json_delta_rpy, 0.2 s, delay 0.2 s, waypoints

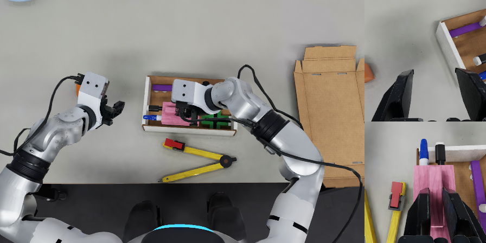R 332 21 110, 1 66 -75, 100 -5 -3, 14. L 347 174 119, 59 -32 -74, -36 -92 12, 45. Camera 60 6 938, 28 1 -96, 3 -100 0

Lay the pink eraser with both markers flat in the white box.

{"right": {"position": {"x": 0.9, "y": -0.9, "z": 0.2}, "rotation": {"roll": -0.4, "pitch": -0.1, "yaw": 0.5}, "grip": 0.00}, "left": {"position": {"x": 25.9, "y": 51.3, "z": -8.7}, "rotation": {"roll": 4.3, "pitch": 1.8, "yaw": 13.9}}}
